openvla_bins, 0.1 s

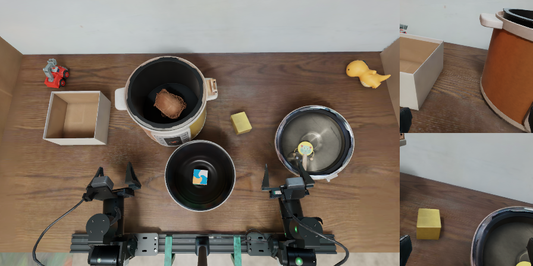R 248 101 667, -7 -94 35, 97 -14 -18, 92. L -262 110 691, -12 -90 42, 98 -18 -11, 92. Camera 858, -1 -27 -96

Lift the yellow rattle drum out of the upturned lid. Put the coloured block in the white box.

130 127 125 125 127 130 255 129 127 122 127 130 125 255
